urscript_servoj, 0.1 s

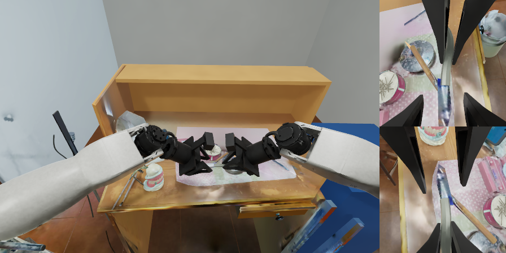R joints -61 -56 70 112 -36 -35 38, 550 -56 120, 22 67 -71, 97 -10 21, 11. L joints 56 50 -66 -109 34 31 39, 553 4 120, 18 -75 -63, -98 -6 -21, 43. Torso joints -438. Base. Camera 155 61 577, 79 0 -61, 0 -100 0
servoj([-1.0625, -0.9774, 1.2266, 1.9621, -0.6311, -0.6040, 0.6556]) # right
rq_move(223) # right
servoj([0.9754, 0.8659, -1.1468, -1.9093, 0.5981, 0.5437, 0.6796]) # left
rq_move(132) # left
set_torso([-0.438])
set_base([0.000, 0.000, 0.0000])

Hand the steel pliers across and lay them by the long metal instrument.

rq_move(255) # right
rq_move(139) # left
set_base([0.000, 0.000, -0.0006])
